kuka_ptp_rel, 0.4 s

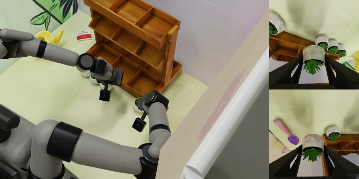R joints -60 63 -71 -103 -64 -34 -41, 445 -241 122, 33 -3 -94, 9 100 0, 58. L joints -69 20 -83 -89 -42 3 -67, 486 -2 115, 34 14 -93, -36 93 1, 58. Camera -135 -494 1275, 46 28 -84, 52 -85 0

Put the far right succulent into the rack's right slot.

R: PTP_REL {A1 0.51, A2 -17.98, A3 5.24, A4 11.55, A5 2.68, A6 -2.38, A7 -8.31}
R: GRIP(43.8)
L: PTP_REL {A1 -1.06, A2 5.69, A3 3.30, A4 14.00, A5 -14.18, A6 -29.20, A7 23.01}
L: GRIP(44.2)
